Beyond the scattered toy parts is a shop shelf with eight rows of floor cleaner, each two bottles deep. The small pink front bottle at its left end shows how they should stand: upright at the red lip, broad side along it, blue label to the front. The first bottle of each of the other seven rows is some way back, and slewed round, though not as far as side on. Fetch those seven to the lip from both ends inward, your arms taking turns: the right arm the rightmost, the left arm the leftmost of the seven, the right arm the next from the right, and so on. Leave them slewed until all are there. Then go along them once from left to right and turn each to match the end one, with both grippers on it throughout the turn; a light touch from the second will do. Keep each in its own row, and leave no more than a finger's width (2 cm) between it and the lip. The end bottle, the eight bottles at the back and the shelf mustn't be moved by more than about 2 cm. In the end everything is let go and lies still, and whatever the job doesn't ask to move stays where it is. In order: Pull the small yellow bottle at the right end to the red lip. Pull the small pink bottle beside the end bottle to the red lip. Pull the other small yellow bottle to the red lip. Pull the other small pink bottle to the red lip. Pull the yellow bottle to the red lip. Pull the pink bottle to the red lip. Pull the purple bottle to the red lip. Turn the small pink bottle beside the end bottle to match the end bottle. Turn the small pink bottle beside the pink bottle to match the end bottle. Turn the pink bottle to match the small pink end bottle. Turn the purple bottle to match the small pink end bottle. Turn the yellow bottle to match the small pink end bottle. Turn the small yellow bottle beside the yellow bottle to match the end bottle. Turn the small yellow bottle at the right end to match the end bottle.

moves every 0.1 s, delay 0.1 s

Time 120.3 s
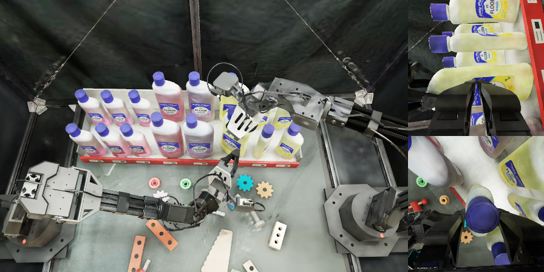C564 R518676346474594521560499580043 L521688333558513580509401510000

R499500500500500501460
R499500500500500500460
L500499510
L500499521
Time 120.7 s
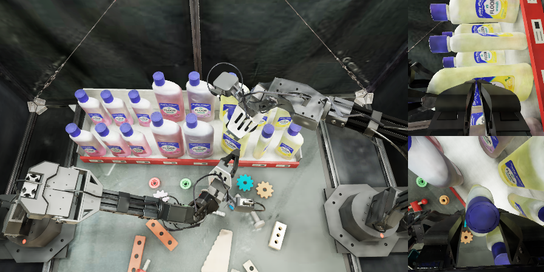C564 R518676346474594521560499580042 L521688333558513580509401510000

L500500525
L499498524
L500498514
R499500498 L498498513
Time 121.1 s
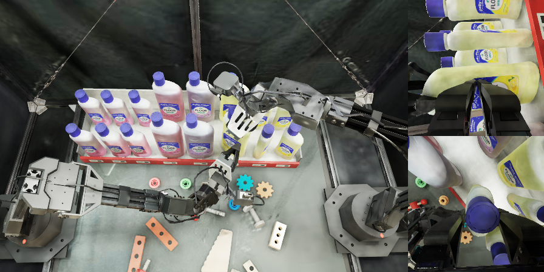C564 R518676347474594521560498580042 L522689337560514579510401510000

R499500497500496500490 L497498512
R498500496499492500490 L498498512500497499500
R498500495499486501490 L499498511500497499500
R498500493499482500490 L500499509
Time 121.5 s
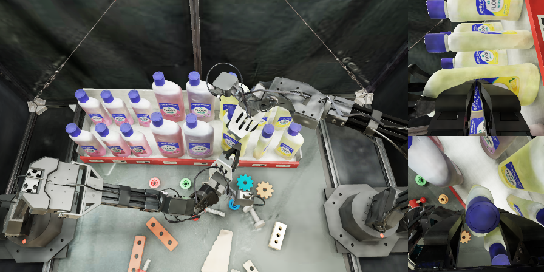C564 R518676347473594520555498583042 L522688337560514579509401510000

R497500492499480500490 L500501508
R497500491499480500490 L501503507
R497500490498479500490 L501505507
R497500491498479500490 L501506507
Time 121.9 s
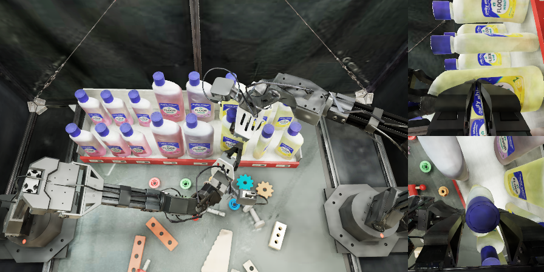C564 R517676346470594515537497593042 L523687337560513579508401511000

R497500491498480501490 L500506508
R496500491498480501490 L500508508
R496500492498487500490 L499508508
R497500494498494500490 L498508509
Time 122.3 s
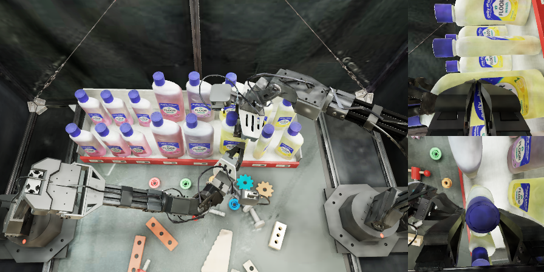C564 R517676344467594506510497599042 L525686337560513579507401510000

R498500495 L497508503
R498500495 L496508497
R497500494 L496509494
R498500495 L497509491
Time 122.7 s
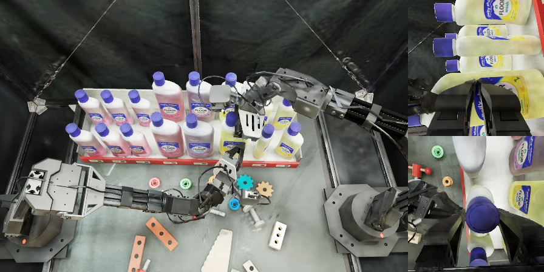C564 R517676344467594505507497600042 L525686337559513580507401511000

R498500496 L498508489
R498501496 L499509489
R499500498 L499508488
R499500498 L500509485
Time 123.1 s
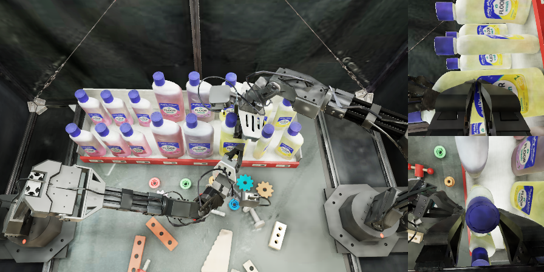C564 R516676343467594503507499600042 L524686336557513581507401511000

L500509486
L500509490
L500510493
L500509494
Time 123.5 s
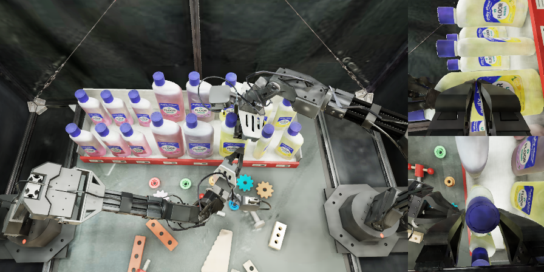C564 R516676343467594503507499600042 L524686333558512581506401511000

L500508494
L500508495
L500507497
L499505499
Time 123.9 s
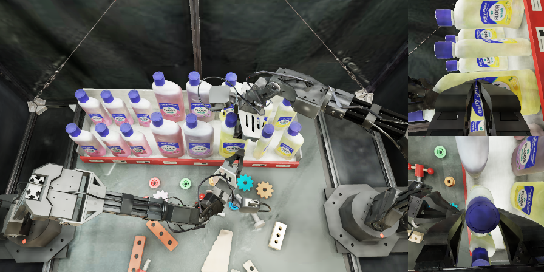C564 R516676343466594503507499600042 L524687332558513581507401510000

L499502500
hold
hold
R501500502
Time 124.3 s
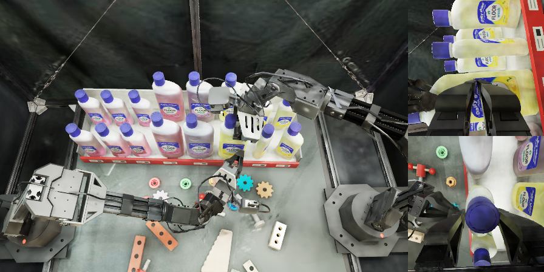C564 R516676342466594503506499600042 L524688332558513581508401510000

hold
R500499502
R501501502
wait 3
R501500502500501500514
R501500502500501500512
R501500502500500500510
R501499502
R501499502
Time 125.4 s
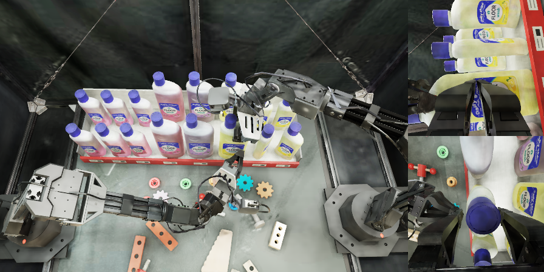C564 R516676342467594502506500600052 L524688332558513581508401510000

R501498503
R501499502
R500486502 L504500500
R501472502 L509501499
R501459503 L512499500
R501454502 L513497499
R502459502 L511496499
